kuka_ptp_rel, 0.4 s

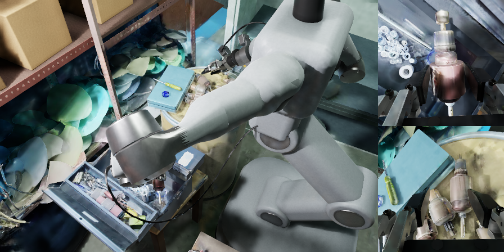R joints -96 66 22 140 71 -19 56, 357 -204 269, 71 1 -71, -43 -79 -44, 55. L joints -43 -24 130 -100 -68 12 25, 301 306 131, -1 -39 -92, -79 -56 24, 44. Camera -82 755 1109, 32 -58 -75, -87 -49 0

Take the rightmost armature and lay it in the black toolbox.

R: PTP_REL {A1 0.16, A2 -0.35, A3 -0.63, A4 -0.47, A5 -1.42, A6 -0.49, A7 1.62}
R: GRIP(55.0)
L: PTP_REL {A1 13.97, A2 -5.29, A3 -6.58, A4 5.50, A5 -2.24, A6 -4.79, A7 -4.51}
L: GRIP(0.0)
